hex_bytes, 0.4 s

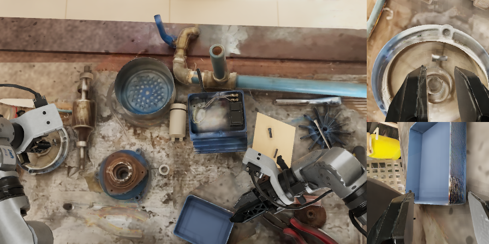R 37 827 72, -81 46 -38, 20 81 55, 41. L -338 820 215, 22 96 17, 42 7 -91, 20. Camera 862, -7 96 29, 100 8 0

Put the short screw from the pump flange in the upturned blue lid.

8058067F480080080079B800800800800800800BFD
